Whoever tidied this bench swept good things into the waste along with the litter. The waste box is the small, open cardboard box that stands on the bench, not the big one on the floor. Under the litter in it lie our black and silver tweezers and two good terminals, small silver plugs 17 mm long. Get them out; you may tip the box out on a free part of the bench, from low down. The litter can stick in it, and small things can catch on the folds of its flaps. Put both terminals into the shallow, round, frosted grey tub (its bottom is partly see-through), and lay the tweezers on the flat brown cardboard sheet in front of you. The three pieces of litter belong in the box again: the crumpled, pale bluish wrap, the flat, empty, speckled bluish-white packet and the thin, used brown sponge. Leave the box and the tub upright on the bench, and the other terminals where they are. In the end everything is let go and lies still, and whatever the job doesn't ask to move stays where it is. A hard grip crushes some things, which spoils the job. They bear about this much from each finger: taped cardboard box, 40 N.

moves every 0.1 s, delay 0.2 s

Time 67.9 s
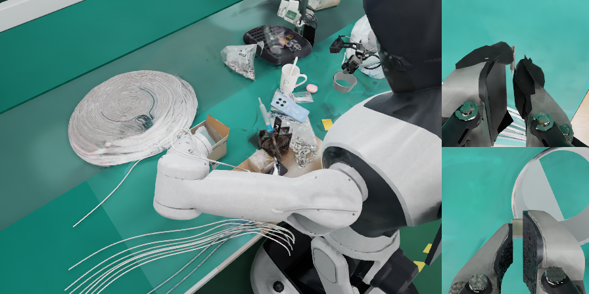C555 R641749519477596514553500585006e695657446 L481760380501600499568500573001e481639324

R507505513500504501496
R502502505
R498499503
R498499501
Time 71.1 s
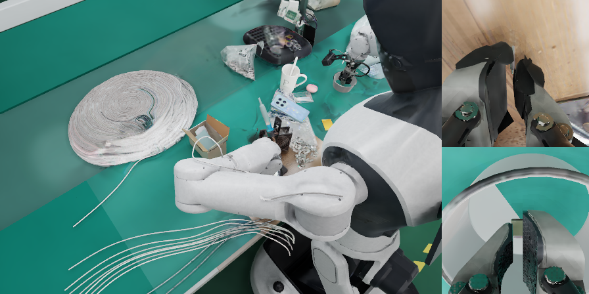C555 R648772524496600501558502581006e673667458 L535773385501600501464499593001e486667339

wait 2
R501500500500500499514 L500501499500500500516
R501500500500500499512 L500500499500500500516
R500499500500500499509 L500500500500500500512
hold
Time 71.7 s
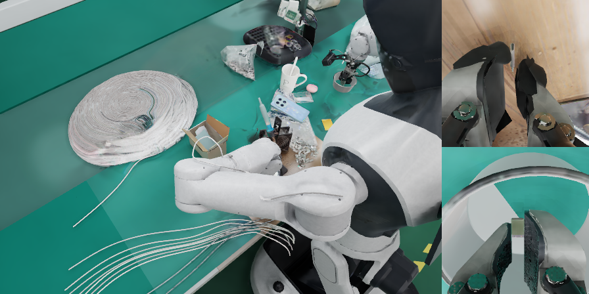C555 R648773523496600501559502581011e673667458 L535773385501600501465499593009e486667339

hold
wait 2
R500489500 L500490500500500500509
R500478500 L500479500500500500509
R499460497500499501500 L491467502500499501505
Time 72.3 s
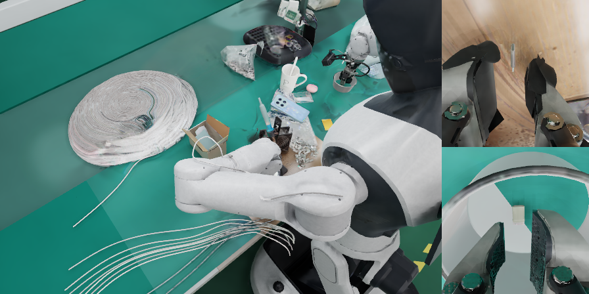C555 R648771523497600500558501581016e675666457 L535773384501600500464500593019e485666338

R496447494 L483460503
R485450480501494502500 L464470505500498503500
R476459465501489502500 L450482506499497505500
R469471450500486502500 L438494505498496506500
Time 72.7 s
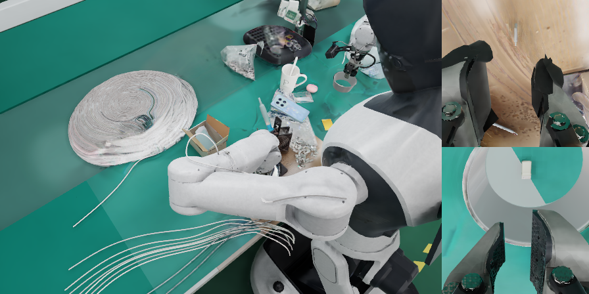C555 R647754519498600500556501583016e683660454 L529760384500600499464501593024e483660333

R466476446501485502500 L435500504498496506500e496497479
R465480442500484502500 L432503502498495507500e498500481
R465480442500485502500 L434503502498495506500
R466480443500485501500 L435503502498496506500
